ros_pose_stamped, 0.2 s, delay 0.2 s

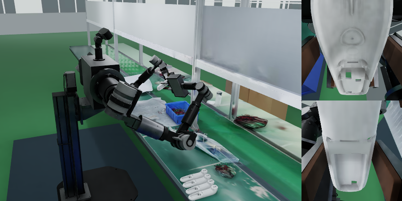R 390 -84 314, -36 91 -19, 43 -2 -90, 34. L 430 -71 333, -31 -94 -12, -43 3 90, 49. Camera -337 -1654 842, 35 87 -34, 93 -38 0
right_pose: {position: {x: 0.3898, y: -0.0837, z: 0.3141}, orientation: {x: -0.715, y: -0.294, z: -0.009, w: 0.635}}
right_gripper: {position: 0.0340}
left_pose: {position: {x: 0.4299, y: -0.0709, z: 0.3325}, orientation: {x: 0.696, y: -0.274, z: 0.040, w: 0.662}}
left_gripper: {position: 0.0493}

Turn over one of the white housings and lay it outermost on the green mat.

right_pose: {position: {x: 0.3918, y: -0.1051, z: 0.3098}, orientation: {x: -0.720, y: -0.291, z: -0.010, w: 0.629}}
right_gripper: {position: 0.0272}
left_pose: {position: {x: 0.4349, y: -0.0494, z: 0.3286}, orientation: {x: 0.706, y: -0.268, z: 0.037, w: 0.655}}
left_gripper: {position: 0.0497}
